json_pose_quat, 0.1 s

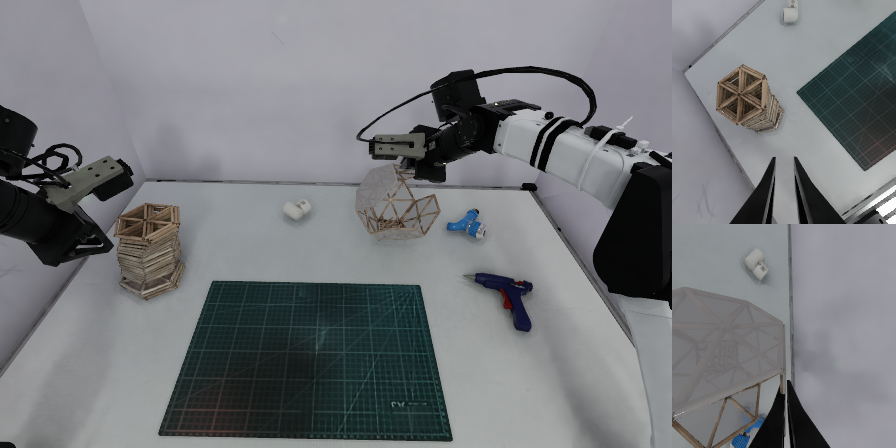R 555 -135 199, 61 39 -69, 75 -1 66, 2. L 292 357 213, 48 -20 -85, -61 -78 -16, 18. Camera -86 4 589, 76 0 -65, 2 -100 2
{"right": {"position": [0.555, -0.135, 0.199], "rotation": [0.112, 0.604, 0.693, 0.377], "gripper": 0.002}, "left": {"position": [0.292, 0.357, 0.213], "rotation": [0.010, 0.902, -0.334, 0.272], "gripper": 0.018}}

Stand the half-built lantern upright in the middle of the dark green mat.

{"right": {"position": [0.558, -0.132, 0.208], "rotation": [0.116, 0.596, 0.691, 0.392], "gripper": 0.000}, "left": {"rotation": [0.010, 0.902, -0.335, 0.273], "gripper": 0.019}}
